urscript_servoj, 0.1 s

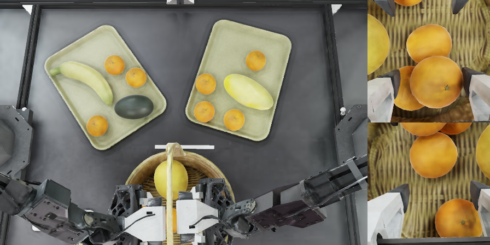R joints 24 19 24 -38 21 57, -165 -15 60, -2 56 -83, 100 3 0, 62. L joints -31 13 28 35 30 -61, -175 61 69, 4 -49 -87, -100 -4 -2, 63. Camera -167 -19 839, 27 2 -96, 0 -100 -2
servoj([0.4276, 0.3320, 0.4196, -0.6666, 0.3612, 0.9921]) # right
rq_move(6) # right
servoj([-0.5439, 0.2226, 0.4819, 0.6174, 0.5212, -1.0733]) # left
rq_move(1) # left

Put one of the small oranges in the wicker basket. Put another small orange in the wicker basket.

servoj([0.4123, 0.2866, 0.4446, -0.6233, 0.3697, 0.9351]) # right
rq_move(0) # right
servoj([-0.5396, 0.1913, 0.4978, 0.6006, 0.5284, -1.0554]) # left
rq_move(0) # left
